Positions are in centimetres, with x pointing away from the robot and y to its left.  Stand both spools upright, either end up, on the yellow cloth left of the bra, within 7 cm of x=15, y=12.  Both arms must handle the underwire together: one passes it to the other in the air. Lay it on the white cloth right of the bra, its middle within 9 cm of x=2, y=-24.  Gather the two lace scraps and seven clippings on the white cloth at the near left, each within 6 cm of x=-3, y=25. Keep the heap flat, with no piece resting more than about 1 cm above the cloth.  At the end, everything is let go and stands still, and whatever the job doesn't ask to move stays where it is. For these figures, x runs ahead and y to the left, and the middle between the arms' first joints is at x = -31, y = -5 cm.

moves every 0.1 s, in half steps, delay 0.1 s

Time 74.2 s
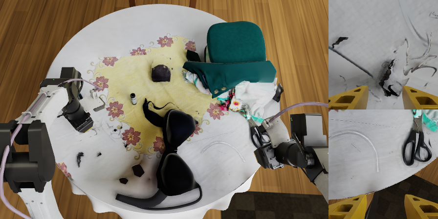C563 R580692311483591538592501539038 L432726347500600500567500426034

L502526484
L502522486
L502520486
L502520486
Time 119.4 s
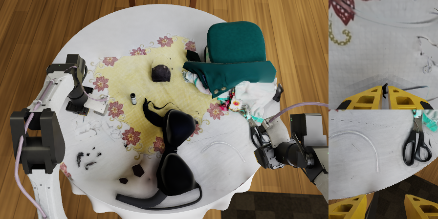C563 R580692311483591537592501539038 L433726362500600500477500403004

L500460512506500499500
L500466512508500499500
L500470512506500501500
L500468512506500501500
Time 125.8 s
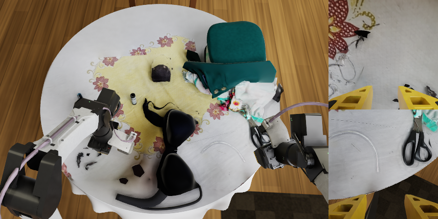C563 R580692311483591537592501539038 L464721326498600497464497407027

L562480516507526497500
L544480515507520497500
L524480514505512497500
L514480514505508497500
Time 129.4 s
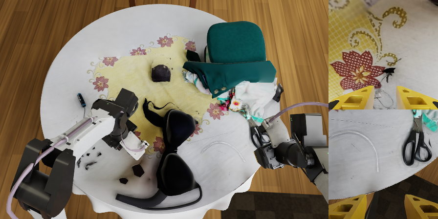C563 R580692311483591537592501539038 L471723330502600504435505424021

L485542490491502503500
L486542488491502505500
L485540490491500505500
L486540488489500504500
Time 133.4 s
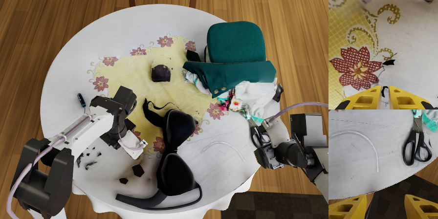C563 R580692311483591537592501539038 L469721330502600502435502424006

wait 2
L490500497500492500500
L479500491500486500500
L451502476498466502500
L425506458496448501500
L405514445493430503500
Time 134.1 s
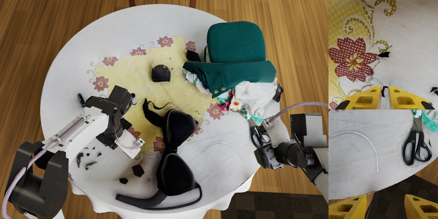C563 R580692311483591537592501539038 L461720326501600501448502415006

L400514442493422503500
L411516450495424503500
L422518456495428503500
L445528465496448501500
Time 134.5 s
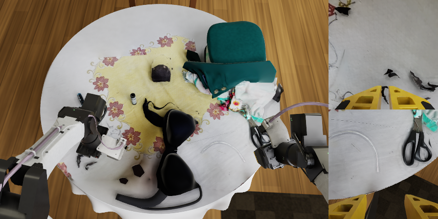C563 R580692311483591537592501539038 L446720320501600501482501402006

L458538469496462501500
L477544476496478501500
L489544480494488501500
L496538483494494501500
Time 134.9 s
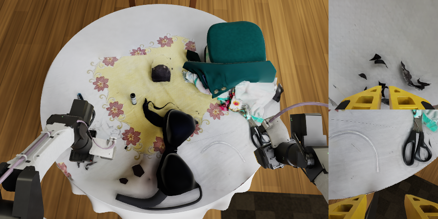C563 R580692311483591537592501539038 L443723319501600502492502400006

L496538483493494503500
L495536479491494503500
L495536479490496502500
L495534479490496502514
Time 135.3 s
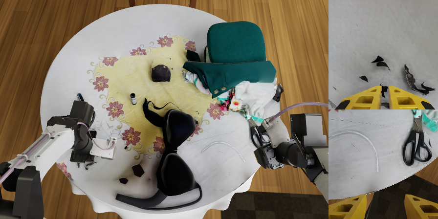C563 R580692311483591537592501539038 L443724319501600503493503400006

L497534481490496502512
L495534479490496502506
L495532479490496502500
L495532479490496502500
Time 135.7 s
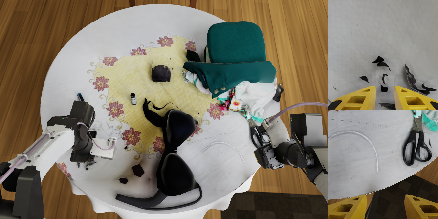C563 R580692311483591537592501539038 L443724319501600503493503400018

L495532479490496502500
L497526481491496503500
L498516490
L499506496
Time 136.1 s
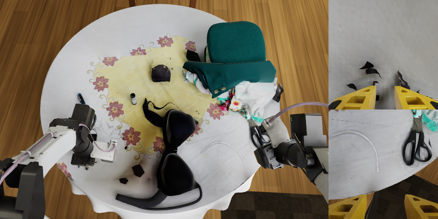C563 R580692311483591537592501539038 L443727317500600499495499400018

L498506498
L498504498
L502498502
L503490509
L504474515
L507458523
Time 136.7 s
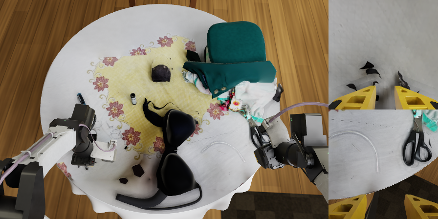C563 R580692311483591537592501539038 L442727317500600498496498400018

L522450530502490500500
L537448536506478499500
L557460537506450499500
L574472534506430499500
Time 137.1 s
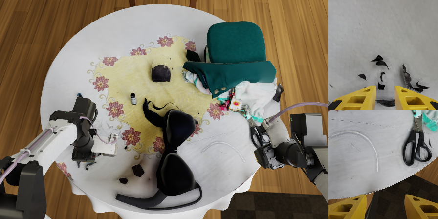C563 R580692311483591537592501539038 L447721320499600498510498401018

L584478533504412499500
L587480529504404499500
L588480532506400499500
L588478532507398497500
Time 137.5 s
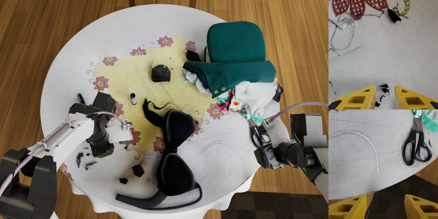C563 R580692311483591537592501539038 L458721323499600498546499411018

L577480528505408497500
L567480524505418497500
L552480518503440496500
L542480515503456496500
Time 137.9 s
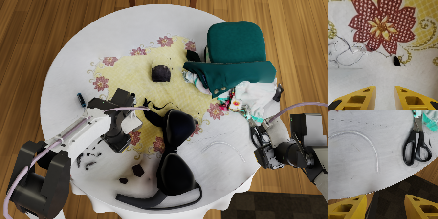C563 R580692311483591537592501539039 L467721326499600498578500437018

L530480513503474496500
L523482510503486496500
L519482507503496496500
L519482507
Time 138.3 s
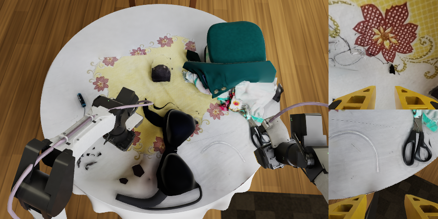C563 R580692311483591537592501539039 L469721327499600498585500447018

L519482507
L519482507
L515486508
L510492503
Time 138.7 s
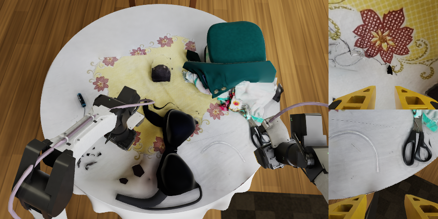C563 R580692311483591537592501539039 L471719328499600499584500446018

L504496501
hold
hold
hold
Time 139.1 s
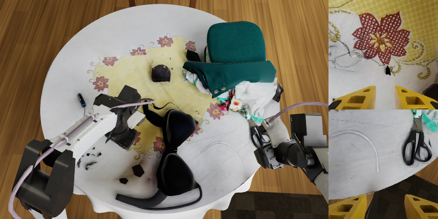C563 R580692311483591537592501539039 L471719328500600499584500446018

L499510494
L498522490
L495536483
L491546478
L491546480
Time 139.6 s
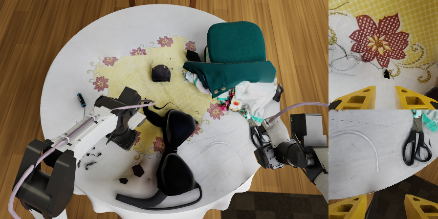C563 R580692311483591537592501539039 L471722327501600500584500446018

L491544482
L492540485
L493538483
L492530485
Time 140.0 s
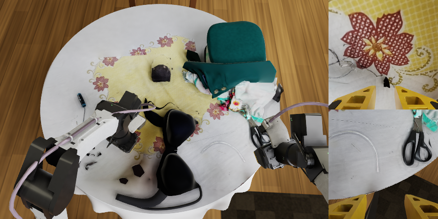C563 R580692311483591537592501539039 L471726327501600500584500446018

L492526485
L492522487
L492522487
L492522485
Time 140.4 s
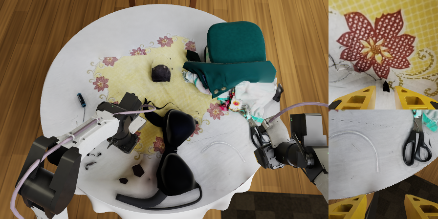C563 R580692311483591537592501539039 L471727327501600500584500446018

L490522484
L492520485495498503495
L492518487495498503495
L492518487498498502495
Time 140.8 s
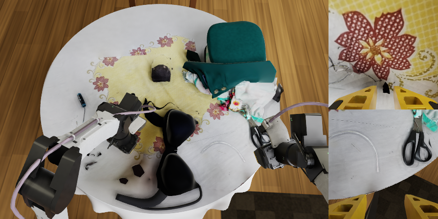C563 R580692311483591537592501539039 L471728326500600500584500446014

L492516489498498502495
L492512489498498502495
L495506493
L495506493
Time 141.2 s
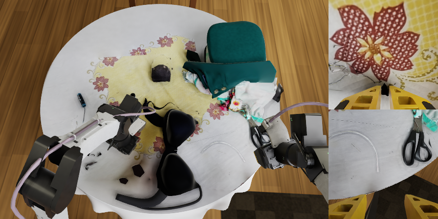C563 R580692311483591537592501539039 L471729326500600500584500446007

L495506493
L497506493
L497500493
L498494498
L498486498
L500478500
L502468502
L505456509
L507448517507500497500
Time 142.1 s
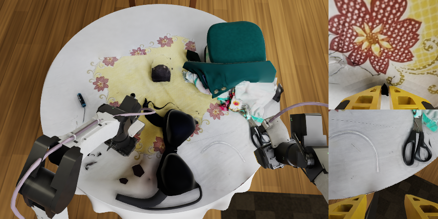C563 R580692311483591537592501539039 L469728323498600495584499446006

L511444522511500496500
L511450522511500494500
L511456522511500494500
L511458522513500494500
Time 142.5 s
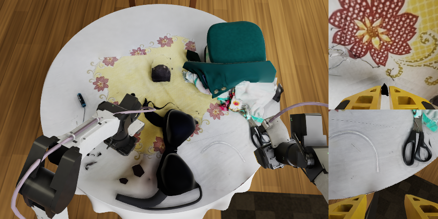C563 R580692311483591537592501539039 L469726323497600494584499446006

L511460522513500494500
L511460522513500494500
L511460522513500494500
L509464520511500496500
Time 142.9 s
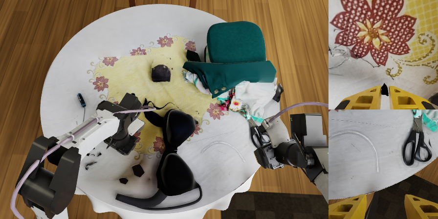C563 R580692311483591537592501539039 L470723325499600498584500446006

L504478511507500497500
L502494502
hold
hold
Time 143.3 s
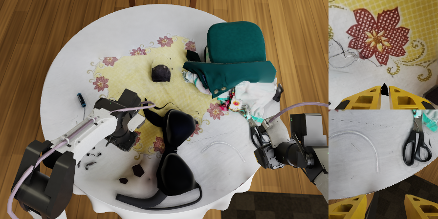C563 R580692311483591537592501539039 L471721326500600500584500446006

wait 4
L492502499500492500500
L486502498500484500500
L471502493498460500500
L455504489498440502500
L441504487498420502500
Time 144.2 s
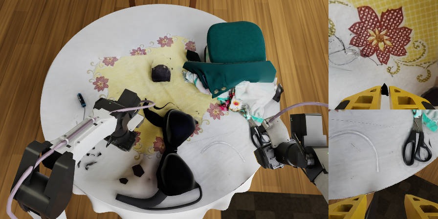C563 R580692311483591537592501539039 L469721325500600500591500458006

L433506488498408502500
L433506490498404500500
L433506490500402500500
L434506492500400500500
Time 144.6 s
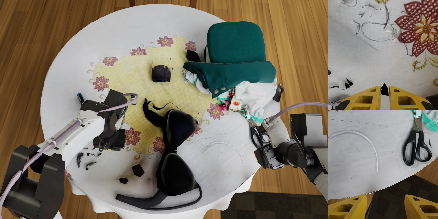C563 R580692311483591537592501539039 L459720324500600499600500508006

L437506490500400500500
L443510491500404500500
L449512490500408500500
L457520489498428500500
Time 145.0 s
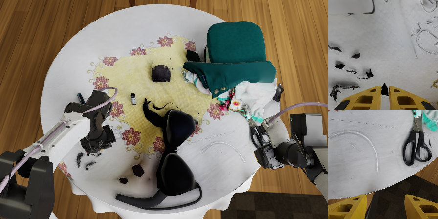C563 R580692311483591537592501539039 L452720323500600499588500547006

L461526490498444500500
L471534491498466500500
L481538491498480502500
L487536490498490502500
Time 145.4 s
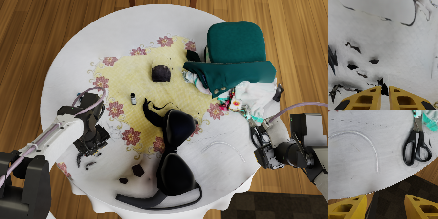C563 R580692311483591537592501539039 L448723323501600501576499565006

L488536488496494501500
L488532486494496501500
L488528486491496503500
L488528486491496503512
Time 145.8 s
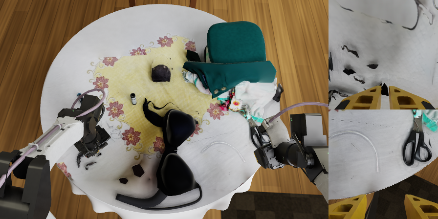C563 R580692311483591537592501539039 L448725323501600502575498566006

L488528488491496503512
L488528488491496503507
L488528488491498503500
L488528488491498503500
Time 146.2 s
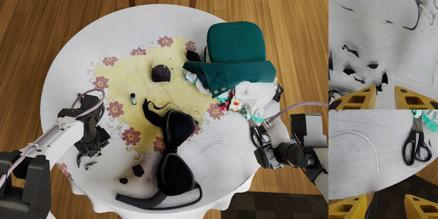C563 R580692311483591537592501539039 L448725323501600502575498566018

L488524488494498501500
L491514491
L495506495
hold
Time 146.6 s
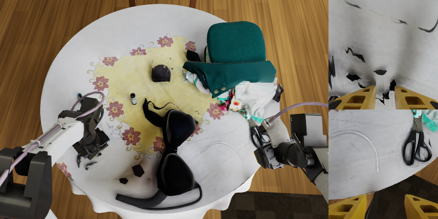C563 R580692311483591537592501539039 L447728322500600499574500567018

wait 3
L501492504
L504486511
L505472517
L508458526
L501448545512502504500
L493446558519506509500
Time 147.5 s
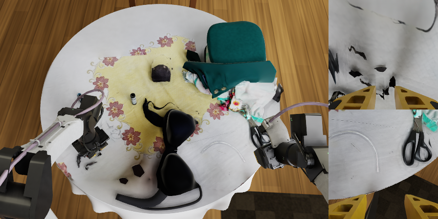C563 R580692311483591537592501539039 L447725323500600499574501567018

L474452587539512522505
L454460612553518536505
L438462628563522548507
L429462623564524554505
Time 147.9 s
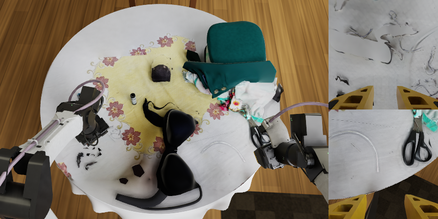C563 R580692311483591537592501539039 L444721341491596526579491561025

L423468608558522557506
L420472597552520559500
L429478580542516555500
L438492561529514549500
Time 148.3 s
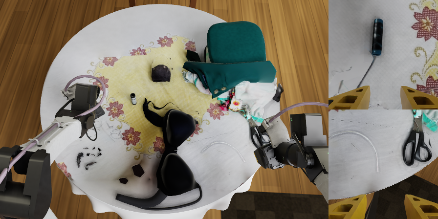C563 R580692311483591537592501539039 L434715363475574563587488549030

L454504533514510539500
L466502521508506529500
L480500509503504521500
L488498502500502514500
